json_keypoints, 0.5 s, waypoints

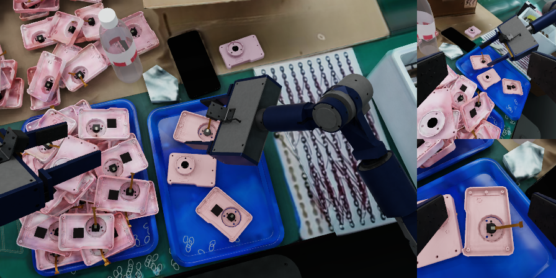R 508 -54 72, 36 56 -74, 84 -54 0, 86. L 458 151 262, 29 -79 -54, -75 -54 38, 86. Camera 239 -6 868, 28 -7 -96, -25 -97 -1
{"right": {"points": [464.9, -121.4, 160.5, 463.9, -24.9, 71.7, 552.9, -82.5, 71.3]}, "left": {"points": [423.6, 245.7, 326.8, 418.3, 122.4, 282.1, 498.0, 179.3, 241.5]}}

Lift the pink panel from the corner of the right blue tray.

{"right": {"points": [476.8, -102.8, 121.2, 477.8, -8.0, 32.4, 561.5, -61.1, 32.0]}, "left": {"points": [423.6, 245.6, 326.7, 418.3, 122.4, 282.1, 497.9, 179.3, 241.3]}}
